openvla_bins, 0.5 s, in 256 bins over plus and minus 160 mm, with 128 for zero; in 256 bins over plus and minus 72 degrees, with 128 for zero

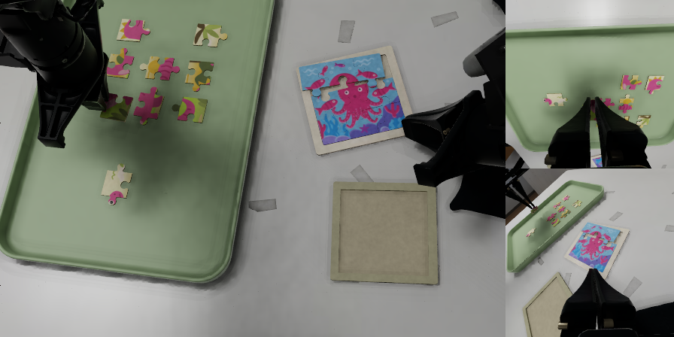R 166 -43 725, -63 -12 77, 71 -50 50, 0. L -169 -74 759, 13 36 92, 17 -93 34, 6. Camera 709, -14 -36 -92

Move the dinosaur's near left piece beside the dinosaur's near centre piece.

128 128 128 128 128 128 0 121 124 158 127 127 128 4
